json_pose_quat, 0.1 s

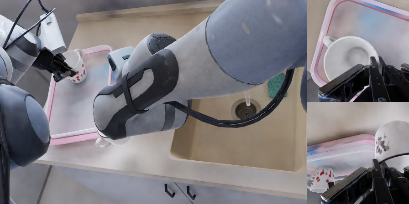R 503 246 142, 24 59 -77, -91 41 3, 7. L 714 385 119, 18 -20 -96, -97 -20 -13, 8. Camera 7 -13 856, 55 17 -81, -16 -94 -31
{"right": {"position": [0.503, 0.246, 0.142], "rotation": [0.277, -0.506, 0.793, 0.198], "gripper": 0.007}, "left": {"position": [0.714, 0.385, 0.119], "rotation": [0.020, 0.764, -0.631, 0.131], "gripper": 0.008}}

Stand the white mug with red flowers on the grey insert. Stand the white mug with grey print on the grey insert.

{"right": {"gripper": 0.000}, "left": {"position": [0.707, 0.381, 0.111], "rotation": [0.025, 0.758, -0.636, 0.140], "gripper": 0.042}}
